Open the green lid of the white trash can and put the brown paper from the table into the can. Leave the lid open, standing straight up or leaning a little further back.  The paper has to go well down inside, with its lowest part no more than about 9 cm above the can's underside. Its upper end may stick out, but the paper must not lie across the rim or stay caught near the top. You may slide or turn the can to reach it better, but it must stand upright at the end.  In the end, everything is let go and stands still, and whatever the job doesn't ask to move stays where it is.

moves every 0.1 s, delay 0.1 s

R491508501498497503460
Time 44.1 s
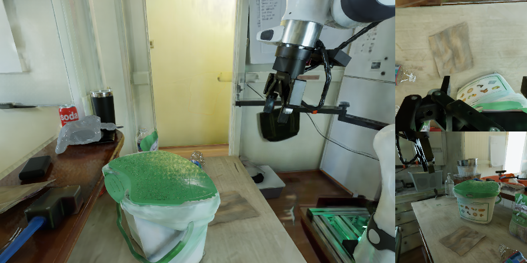C521 R545545380483599499507501400088e672492355

R481515503495493506460
R463530506490487512460
R450541507486482517460
R441549508483479519460
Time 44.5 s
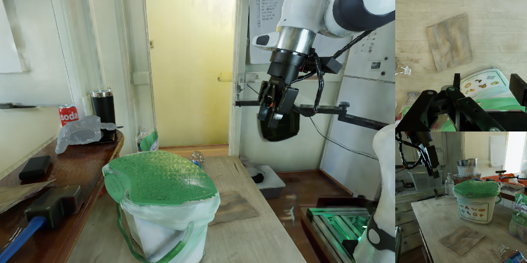C521 R539549382477597494514497401060e671491359

R438552507483477520460
R436551508483477521460
R435550509483477521465
R436548510485478521474
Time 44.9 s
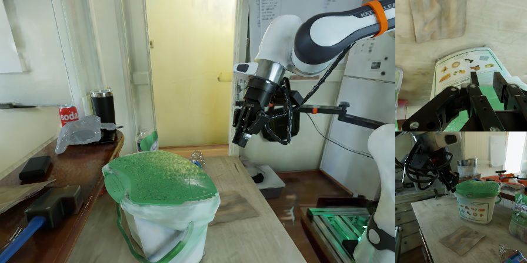C521 R522565383462587469537484409021e661488373

R436545513486479520485
R446533514490484517494
R456523514494488513500
R470509511498493509500
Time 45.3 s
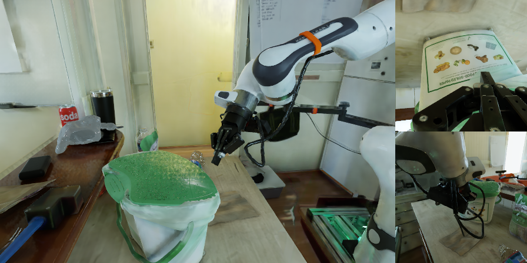C521 R507579385456573448558478421000e643487390

R481500508499496506500
R489495506500498504500
R493495505500499503500
R495496504
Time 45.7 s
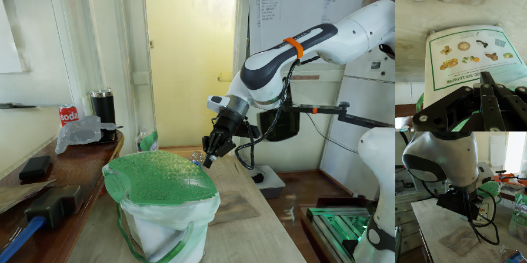C521 R502581386455570445562480424000e637488395

R495497504
R496498503
R497499502
hold
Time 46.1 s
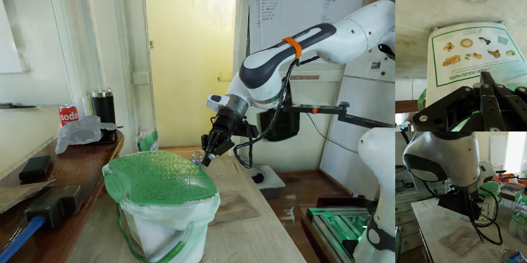C521 R501581387454569444562481424000e637488395

hold
hold
hold
hold
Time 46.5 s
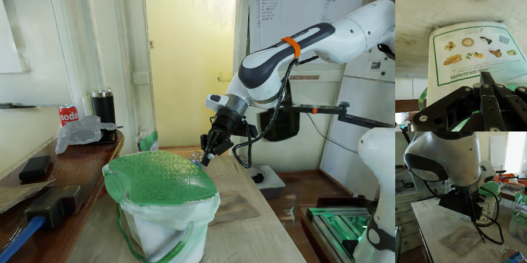C521 R501581387454569445563481424000e636488395

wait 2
R496500496
R490501493
R485506488
R481512485
R480517484
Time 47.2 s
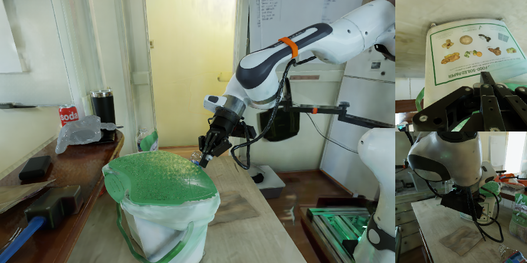C521 R499581385455569443563479425000e634488396

R480521485
R484519489503501501500
R487515493503502501500
R489504497502502502500
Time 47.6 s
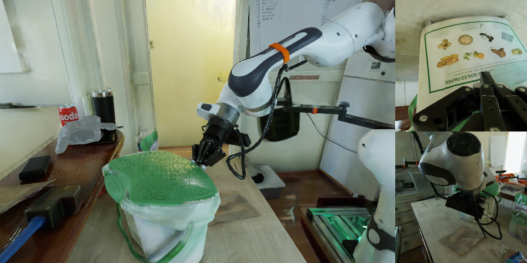C521 R494586379456569443564479426000e627488397

R490496499502502502500
R494487502
R497480504
R500471503
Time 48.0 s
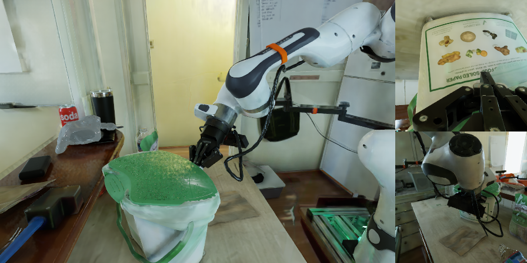C521 R492585378455569443564481426000e626488397

R504465503
R504457502
R504452501500502498500
R501446499501502497500
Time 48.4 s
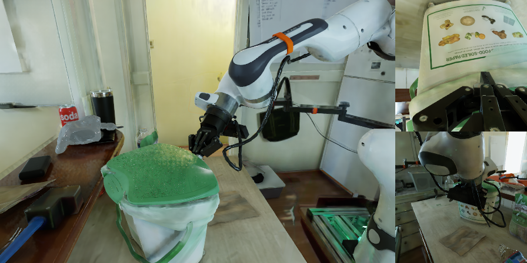C521 R492575379454568443565482426000e630487394

R499441497501502497500
R494435494501502497500
R490431491501502498500
R483430487502502498500
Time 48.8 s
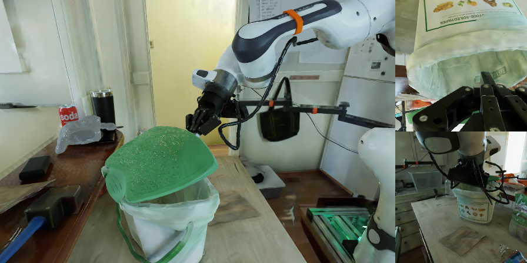C521 R489558377454568443565481426000e633485391

R477431484502502497500
R470437479502502497500
R462442476503503496500
R453450470503503496500
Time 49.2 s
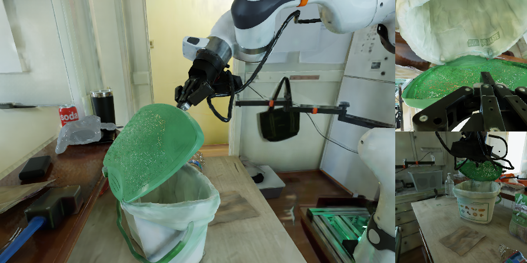C521 R482537371454567442566481427000e630484388

R447455467503503496500
R444465467502503497500
R443472470503504497500
R452482478503504497500
